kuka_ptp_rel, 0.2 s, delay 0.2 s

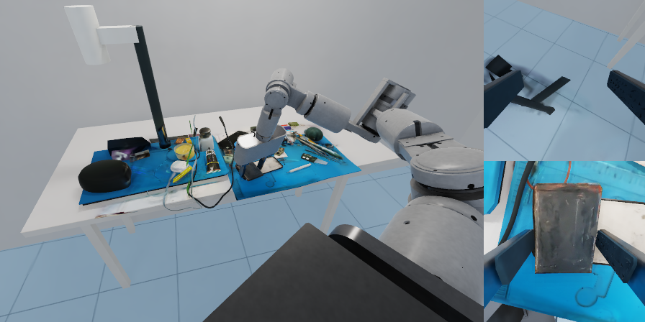R joints -26 34 43 -101 65 99 44, 477 -490 26, 31 -7 -95, -20 -98 0, 68. L joints -80 -91 104 -98 19 43 -23, 516 411 -230, 74 0 -67, 2 -100 2, 94. Torso joints 57. Base. Head -43 38. Camera 40 -39 551, 58 -54 -61, -68 -73 0

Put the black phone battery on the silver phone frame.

R: PTP_REL {A1 0.28, A2 0.22, A3 -0.02, A4 0.37, A5 0.10, A6 0.46, A7 0.16}
R: GRIP(65.0)
